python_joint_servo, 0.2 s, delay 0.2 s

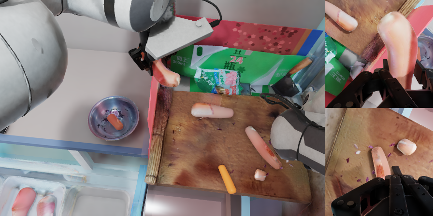R joints 35 -7 -44 -146 -8 142 -31, 442 -312 171, 0 0 -100, -46 89 0, 0. L joints -30 2 14 -108 -2 112 -57, 549 83 359, 1 -2 -100, -64 77 -2, 41. Camera 112 0 882, 51 8 -85, 16 -99 0
right.servo_j([0.617, -0.114, -0.772, -2.554, -0.142, 2.479, -0.534])
right.gripper.move(0.000)
left.servo_j([-0.521, 0.035, 0.239, -1.891, -0.028, 1.957, -0.992])
left.gripper.move(0.041)

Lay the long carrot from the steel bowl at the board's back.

left.servo_j([-0.573, 0.141, 0.198, -1.778, -0.022, 1.934, -1.271])
left.gripper.move(0.001)
